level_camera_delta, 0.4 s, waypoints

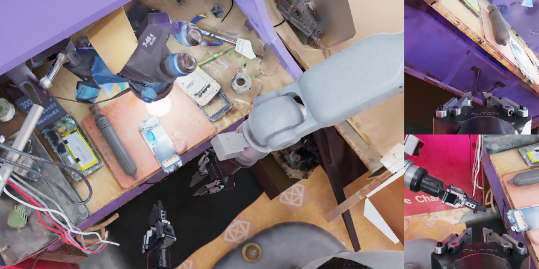R -17 1000 134, -51 81 -30, -37 11 92, 22. L -108 1090 105, -9 47 88, 62 -67 42, 20. Camera 1025, 0 97 25, 100 0 0

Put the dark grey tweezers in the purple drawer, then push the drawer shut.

R500500500500500500501 L500499500501500500501
